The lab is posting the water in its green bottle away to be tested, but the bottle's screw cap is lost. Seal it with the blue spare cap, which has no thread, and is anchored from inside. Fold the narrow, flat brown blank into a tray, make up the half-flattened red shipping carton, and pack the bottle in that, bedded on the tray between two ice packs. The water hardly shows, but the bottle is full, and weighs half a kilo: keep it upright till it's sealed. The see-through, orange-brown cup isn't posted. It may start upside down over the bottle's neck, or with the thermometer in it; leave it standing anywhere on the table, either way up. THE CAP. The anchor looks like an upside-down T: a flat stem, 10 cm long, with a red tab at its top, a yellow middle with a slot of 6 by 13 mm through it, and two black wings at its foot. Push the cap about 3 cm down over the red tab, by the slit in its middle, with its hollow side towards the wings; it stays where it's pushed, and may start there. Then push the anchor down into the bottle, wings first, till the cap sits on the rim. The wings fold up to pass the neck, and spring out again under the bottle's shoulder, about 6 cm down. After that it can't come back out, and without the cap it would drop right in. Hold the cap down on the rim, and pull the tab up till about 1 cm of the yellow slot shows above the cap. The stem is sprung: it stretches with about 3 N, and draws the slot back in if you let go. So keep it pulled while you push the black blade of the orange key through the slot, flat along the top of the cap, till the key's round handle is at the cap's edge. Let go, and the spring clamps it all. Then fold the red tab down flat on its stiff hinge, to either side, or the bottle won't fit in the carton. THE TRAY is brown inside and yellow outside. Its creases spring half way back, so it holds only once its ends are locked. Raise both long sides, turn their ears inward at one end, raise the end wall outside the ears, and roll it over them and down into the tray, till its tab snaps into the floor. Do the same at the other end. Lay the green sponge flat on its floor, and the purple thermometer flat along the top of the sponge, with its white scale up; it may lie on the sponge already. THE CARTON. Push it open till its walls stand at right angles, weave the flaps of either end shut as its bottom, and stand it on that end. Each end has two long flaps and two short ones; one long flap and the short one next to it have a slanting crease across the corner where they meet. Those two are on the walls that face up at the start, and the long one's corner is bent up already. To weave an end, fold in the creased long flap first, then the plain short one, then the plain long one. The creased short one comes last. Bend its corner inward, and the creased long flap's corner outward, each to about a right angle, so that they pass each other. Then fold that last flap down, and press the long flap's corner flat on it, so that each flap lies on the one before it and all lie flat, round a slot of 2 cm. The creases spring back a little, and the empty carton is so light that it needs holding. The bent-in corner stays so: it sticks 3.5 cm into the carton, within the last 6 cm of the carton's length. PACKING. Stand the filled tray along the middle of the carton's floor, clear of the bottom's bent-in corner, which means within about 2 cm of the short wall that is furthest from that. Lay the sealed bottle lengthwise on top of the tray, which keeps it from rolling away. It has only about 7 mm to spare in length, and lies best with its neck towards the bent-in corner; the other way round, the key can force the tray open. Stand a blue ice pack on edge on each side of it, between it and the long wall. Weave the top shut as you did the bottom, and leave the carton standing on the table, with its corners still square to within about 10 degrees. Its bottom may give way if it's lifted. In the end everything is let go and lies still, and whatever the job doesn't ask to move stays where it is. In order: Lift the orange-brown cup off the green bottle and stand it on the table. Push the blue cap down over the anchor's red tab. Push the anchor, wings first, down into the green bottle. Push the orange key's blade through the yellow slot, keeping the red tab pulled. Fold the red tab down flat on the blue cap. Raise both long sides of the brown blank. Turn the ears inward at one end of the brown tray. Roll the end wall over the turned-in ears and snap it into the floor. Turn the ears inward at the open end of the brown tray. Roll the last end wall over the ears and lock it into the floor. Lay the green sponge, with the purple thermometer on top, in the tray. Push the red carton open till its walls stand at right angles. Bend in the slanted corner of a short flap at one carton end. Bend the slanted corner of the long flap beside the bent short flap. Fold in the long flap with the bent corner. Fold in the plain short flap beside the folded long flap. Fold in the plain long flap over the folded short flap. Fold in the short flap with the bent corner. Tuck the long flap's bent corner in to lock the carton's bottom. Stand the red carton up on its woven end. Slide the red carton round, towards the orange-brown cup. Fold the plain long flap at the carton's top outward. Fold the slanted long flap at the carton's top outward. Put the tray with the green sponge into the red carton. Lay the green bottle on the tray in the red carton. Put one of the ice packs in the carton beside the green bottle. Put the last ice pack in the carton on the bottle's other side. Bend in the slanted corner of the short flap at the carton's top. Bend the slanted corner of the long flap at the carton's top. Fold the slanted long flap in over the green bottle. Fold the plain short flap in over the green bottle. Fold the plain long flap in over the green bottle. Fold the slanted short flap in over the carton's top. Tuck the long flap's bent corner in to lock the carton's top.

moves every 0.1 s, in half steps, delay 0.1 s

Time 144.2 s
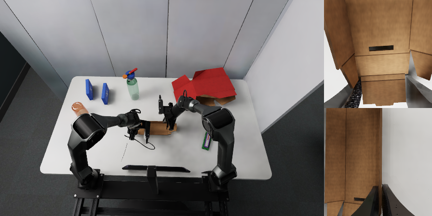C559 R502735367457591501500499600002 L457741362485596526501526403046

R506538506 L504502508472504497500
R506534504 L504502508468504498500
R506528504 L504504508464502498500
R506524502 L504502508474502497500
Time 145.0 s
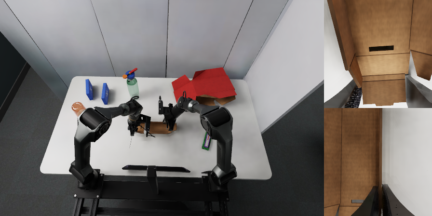C559 R502738368458591501501500600002 L457743363485599501501501400046

R506514502 L504496506
R506514502 L504496506
R506514502 L504496506
R506514502 L504496506
R506514502 L504498506
R506512502 L504498506
R506512502 L504498506
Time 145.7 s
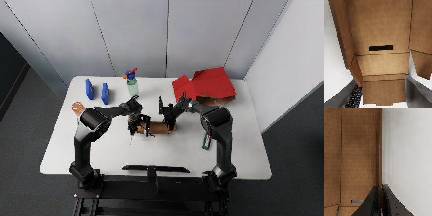C559 R502739368458591501501500600002 L457743363485599500501500400046

R506512502 L504498506
R506512502 L504498506
R506512500 L504498506
R506512502 L504500504
R506512500 L504500504
R506512500 L504500504
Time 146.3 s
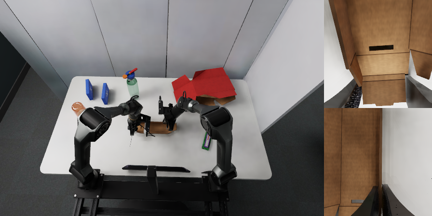C559 R502739368458591501502500600002 L457743363485599500500500400046

R506512500 L504500504
R506512502 L504500504
R506512500 L502500504
R506512500
R506510494492498496540
R505508488482498499540
R503496484474500501540
R499478482472500503540
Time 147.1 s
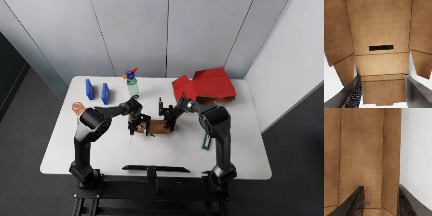C559 R503742367459591496501505600041 L457743363485599500499500400046

R499474476472500505540
R499476474476500505530
R501478472482500505514
R499480470486502505500
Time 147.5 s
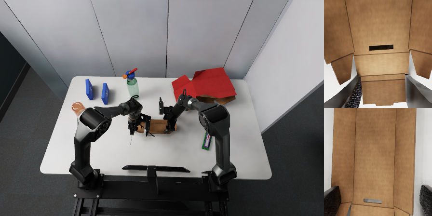C559 R503741364458589484500518598091 L457743363485599500499500400046

R498480466486504507500
R498478460486504507500
R498480464488502505500
R499480474490500504500
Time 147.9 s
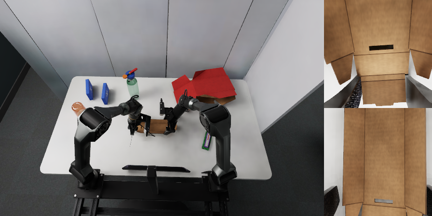C559 R503740361456588481502522598093 L457743363485599500499500400046

R499482480492500502500
R499488480502498502500
R499494480514498503500
R497500482522500503500
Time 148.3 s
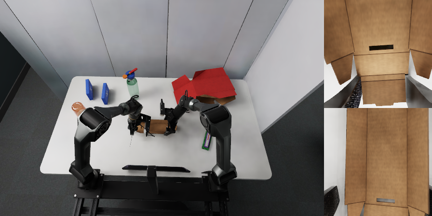C559 R504740360455588482502521598093 L457743363485599500499500400046

R495502484524500503500
R495498486516500501500
R495500486516498501500
R495502484518498501500
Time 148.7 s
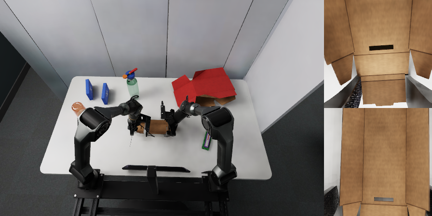C559 R504742360455589495502507600093 L457743363485599500499500400046

R495500482514498501500
R495496482506500502500
R495494482
R495494482
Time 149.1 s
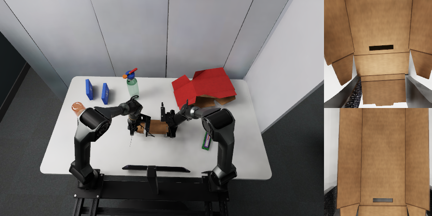C559 R504743360455589503503498600093 L457743363485599500499500400046

R495496482
R495496482
R495496482
R495494482
R495496482
R495496482
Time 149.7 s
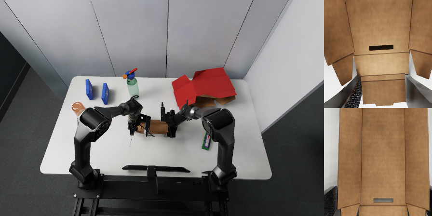C559 R504743360455589503503498600094 L457743363485599500499500400046

R495496482
R495496482
R495496482
R495496482
R495496484
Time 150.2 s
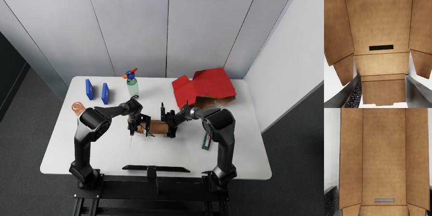C559 R504742360455589504503497600094 L457743363485599500499500400046

R495496486
R497496488
R497496488
R497496488
R495496488
R497496488
R495498488
R495498488
R497498488
R498498490
R496498490
R496498494496498502494
R496498500496498502494
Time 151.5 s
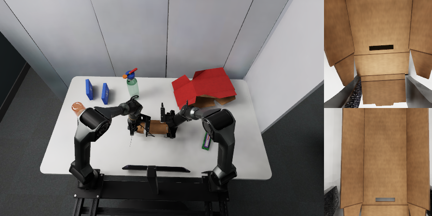C559 R504742359455589504503497600093 L457743363485599500499500400046

R496500506496498502488
R496500510496498502488
R497502514496498502488
R499502518496498500488
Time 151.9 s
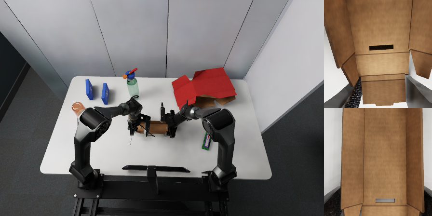C559 R504742360455589502502499600078 L457743363485599500500500400046

R501500520500500500488 L502498500498502504500
R501498520502500500488 L502496498498502510500
R501500520504500500488 L502494498499502514500
R501500516502500500488 L502494500501502516500
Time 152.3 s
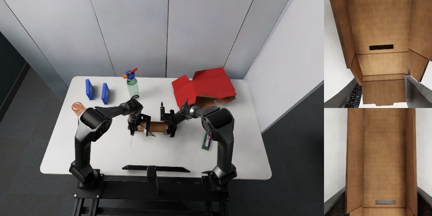C559 R503743360455589501502500600062 L457743363483599499500500400046

R501498514502500500488 L502494500501502512500
R501498512502500500490 L502496500500502506500
R500498510502500500494
R500498510502500500494
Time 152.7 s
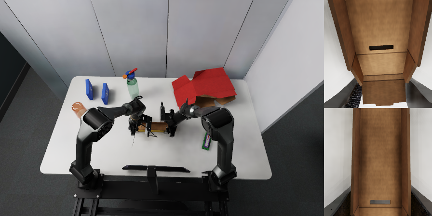C559 R503743361454589501502500600053 L457742363478598499500499400046

R500498510502500500494
R500498510502500500504
R500498510 L502498502
R500500510 L502498504
R500498508
R500498506
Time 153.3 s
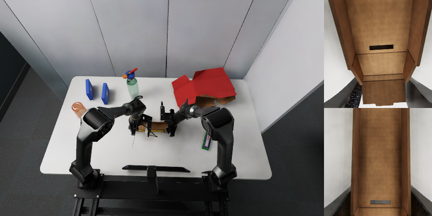C559 R503743361455589501502500600053 L457742363478597500500500400046

R500498506
R500498506
R500500504
R500500504
R500498504
R500498504
R500500504
R500498504
R500498504
R500496502 L500500498500500502539
R502494500 L500500498500500502539
R500494502 L508498496499502488526
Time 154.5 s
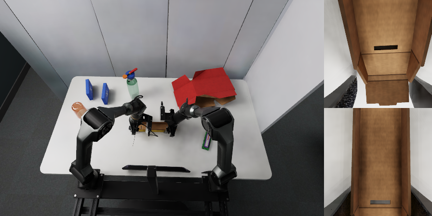C559 R504743361455589501502500600053 L458742364478598501502501400068

R502494504 L514498491497506476506
R502494504 L509500490495506478500
R500494504 L509498488495504476500
R500494504 L509498484495504476500
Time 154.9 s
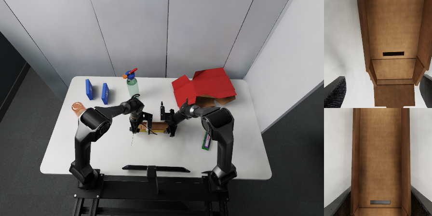C559 R504743361455589501502500600053 L460741366488599503502503400084

R502494504 L507498482495506476500
R502494504 L511498483495506474500
R502494504 L511498485495506472500
R500494504 L511498483495504474500
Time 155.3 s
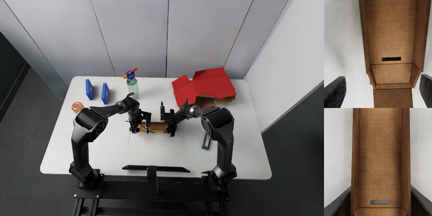C559 R504743361455589501502500600053 L463740365502600501502501400084

R500494504 L505500484497504482500
R500494504 L501502484498504492500
R500494504 L497504484496504496500
R500494506 L493504484
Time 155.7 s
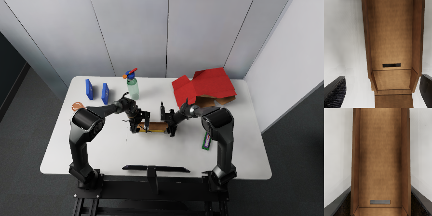C559 R504743361455589500501500600053 L465740365511599501501501400084

R500494506 L493504484
R500494506 L493504482
R500494506 L493504482
R500494506 L493504482
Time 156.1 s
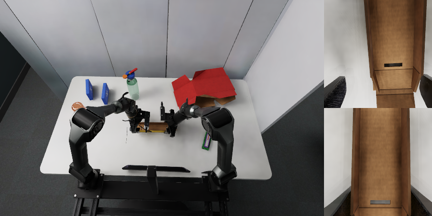C559 R504743361455589500501500600053 L465740365512599501501501400084

R500494506 L493504482
R498494508 L493504482
R498494508 L495502486
R498494508 L496502492
R498494508 L498500496
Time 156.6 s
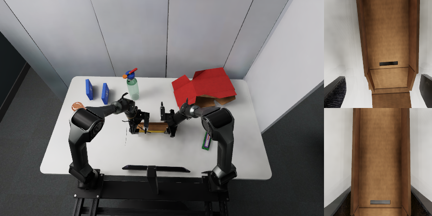C559 R504743360455589500501501600053 L464740364512599500500500400084

R498494508 L498500496
R498494508
R498496508
R498496508
R500498506
R500498506
R500498506 L496500494
R500498506 L493500488
R498498506 L496500490
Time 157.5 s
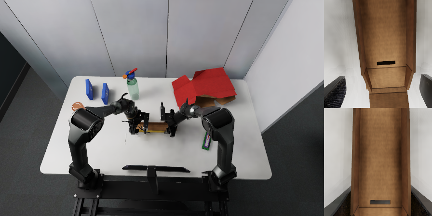C559 R504742361455589500501500600053 L463740363512599499500499400084

R498498506 L498500494
R498498506
R500498506
R500498506
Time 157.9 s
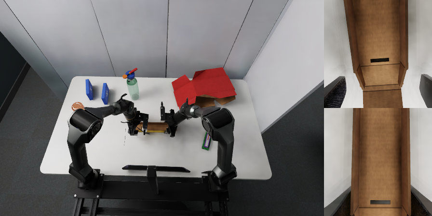C559 R504742361455589500501500600053 L463740361512599499500499400084

R498498504
R498498504
R498498504
R498498504
R498498504
R500498506
R500498506
R500498504
hold
L500500500500500502494
L500500500500500500494
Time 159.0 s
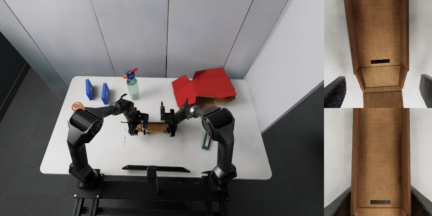C559 R504742361455589501501500600053 L463740362512599499500499400082

L500500502500500500488
L500500502500500502488
L500500500500500500488
L500500502500500500488
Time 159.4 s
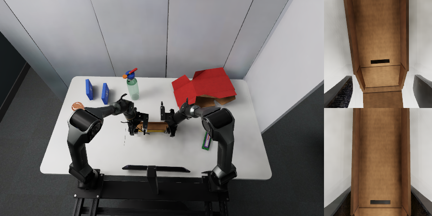C559 R504742361455589501501500600053 L463740362512599499500499400066

L498500502500500502488
L500500500500500500488
L500500500500500500488
L500500502500500502488
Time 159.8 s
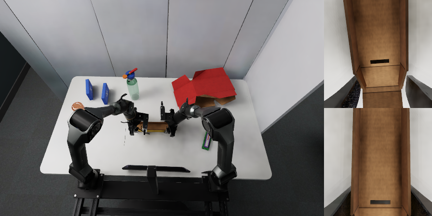C559 R504742361455589501501500600053 L463740362512599499500499400048

L500500500500500502488
L498500500500500502488
L498500500500500500488
L498500500500500502488
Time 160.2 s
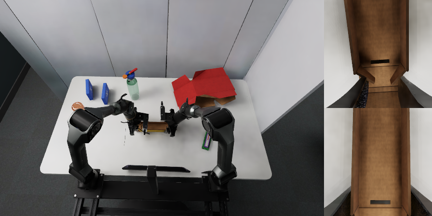C559 R504742361455589501501499600053 L463740362512599500500500400030

L498500500500500502488
L498500500500500500490
L498500500500500500495
hold
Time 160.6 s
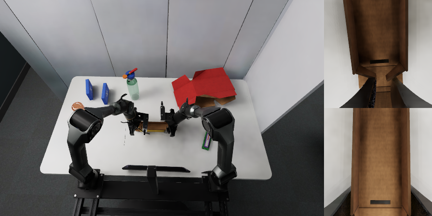C559 R504742361455589501501499600053 L463740362512599499500499400014

hold
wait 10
L518500501500500492500
L536500500499502484500
L550502500501502476500
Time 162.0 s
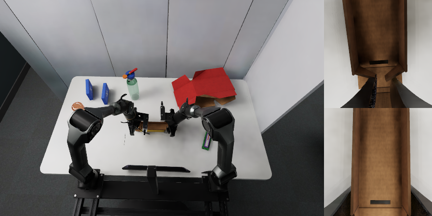C559 R504742361455589501501499600053 L464740362514599499500499400013

L558502501501500472500
L540504502499498480500
L522506501498498490500
L472484497
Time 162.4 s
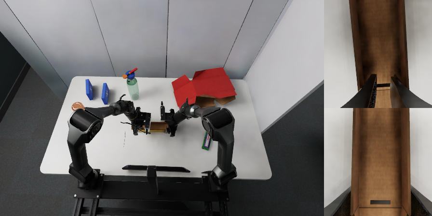C559 R504742361455589501501499600053 L471739362526596501499501400013

L430460497
L424458498494486502500
L438466495490472500500
L460486494486462503500
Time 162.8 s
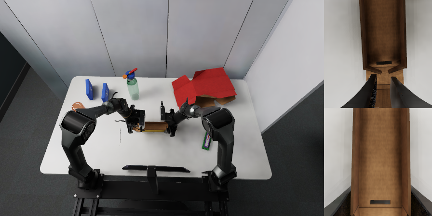C559 R504742361455589501501499600053 L463733363528596502504501400013

L470496491484458501500
L476502493484456503500
L478504493484456503500
L480506495484454503500
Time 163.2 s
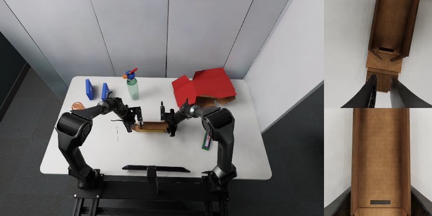C559 R504742361455589501501499600053 L459732363527596502527495404013

L478506495484454501500
L478506497484454501500
L480506497486454503500
L482506497486454503500
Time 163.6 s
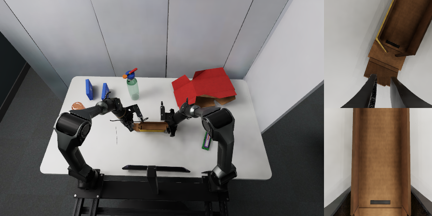C559 R504742361455589501501499600053 L456733362526597502550488414013

L482506499486454503500
L480506499486454503500
L480506499488454503500
L480506499486454503500
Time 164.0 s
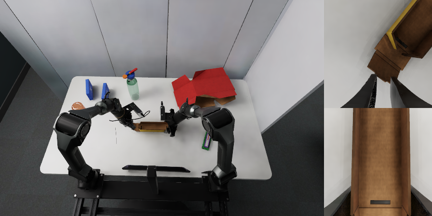C559 R504742361455589501501499600053 L454733362524597501570483431013

L480506499488454503500
L480506501488454503500
L478506501488454503500
L478506503488454503500
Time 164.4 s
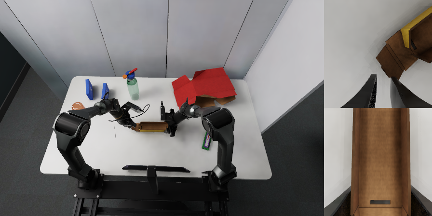C559 R504742361455589501501499600053 L452734361523597501585480452013

L480506501488454503500
L480508501488454503500
L480508499486454503500
L480508501488454503500
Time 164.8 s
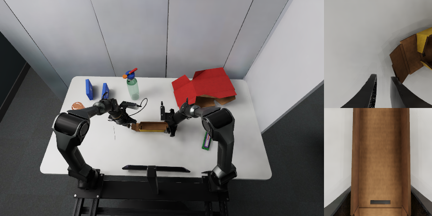C559 R504742361455589501501499600053 L450735362522598501595479476013

L478510499486454503500
L484508499490468502500
L488508499494484502500
L492508496496494502500
